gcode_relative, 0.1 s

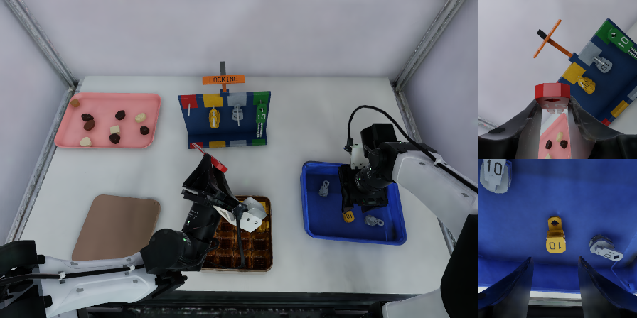R 277 -313 59, 14 0 -99, 5 -100 0, 41. L 293 29 250, 91 -36 22, -5 -61 -79, 26. Camera 27 -23 737, 49 1 -87, 1 -100 0

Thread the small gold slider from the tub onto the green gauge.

T1 G91 G1 X0.8 Y-0.1 Z0.0 A0.2 B-0.2 C-0.2 S39.6
T2 G91 G1 X9.7 Y7.5 Z-6.7 A-2.6 B2.4 C1.6 S0.0
